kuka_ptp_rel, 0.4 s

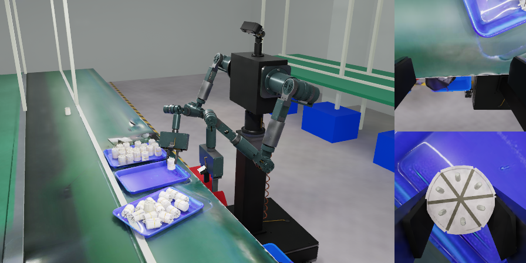R joints -66 91 56 -89 22 83 -18, 472 -18 74, 26 37 -89, 83 -56 0, 38. L joints -109 -88 102 -114 -8 132 -17, 427 419 153, -1 -1 -100, 2 -100 1, 80. Camera 950 1675 884, -32 -88 -34, -94 35 0

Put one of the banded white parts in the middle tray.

R: PTP_REL {A1 -0.20, A2 0.07, A3 -0.07, A4 1.53, A5 -0.10, A6 -1.56, A7 -0.58}
R: GRIP(26.6)
